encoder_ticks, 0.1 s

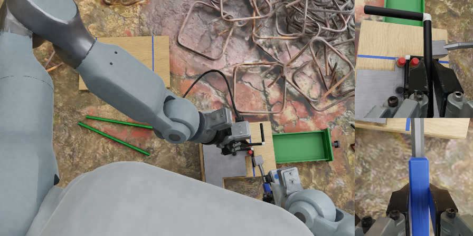R joints -31 14 -66 126 83 -33 38, 156 -253 148, 7 6 -100, 52 -86 -1, 16. L joints -11 -64 97 -112 -87 7 -21, 264 -138 223, 10 -67 -73, -91 -37 21, 8. Camera 108 20 1174, 18 6 -98, 31 -95 0
1694,2211,1296,3485,2989,1672,2481,16,1926,1315,3154,777,1061,2132,1806,8

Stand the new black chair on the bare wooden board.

1759,2149,1287,3443,2749,1586,2216,0,1926,1315,3154,776,1061,2133,1806,0
